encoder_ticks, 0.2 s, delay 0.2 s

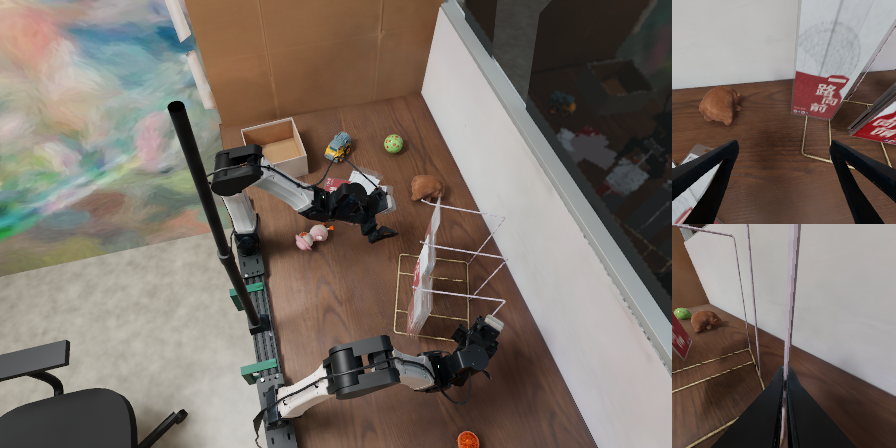R joints -4 126 72 42 -41 -7, 568 -175 149, 78 61 -16, 62 -79 -1, 3. L joints -13 88 39 22 -3 -2, 423 170 149, 89 -11 -45, -14 -99 -1, 91. Camera 101 -458 1240, 13 51 -85, 97 -24 0
2005,3486,2865,2527,1576,1969,3,1897,3050,2486,2303,2008,2030,91

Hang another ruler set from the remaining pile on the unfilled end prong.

2005,3486,2865,2527,1576,1969,0,1960,3031,2604,2021,1937,1947,91
